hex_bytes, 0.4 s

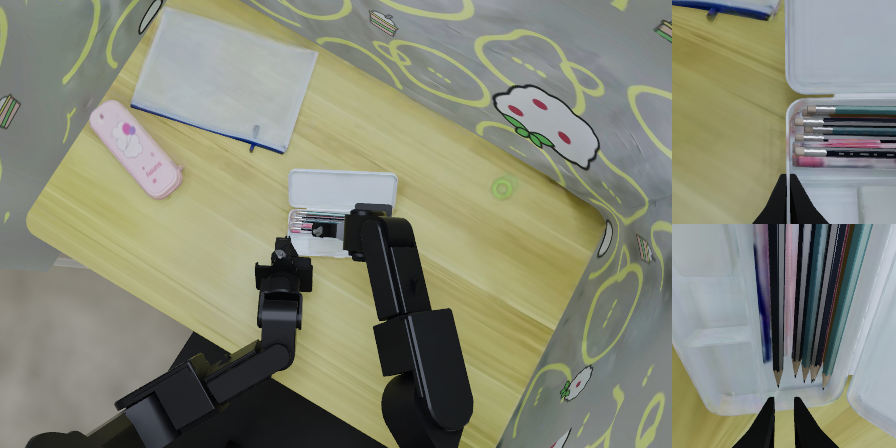R 85 1240 108, 25 96 9, 6 -10 99, 11. L -91 1254 91, 2 60 80, 100 2 -4, 2. Camera 1278, 0 99 10, 100 0 0

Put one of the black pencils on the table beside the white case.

82480D81F7FE7F8801E4D800800800800800800FFF
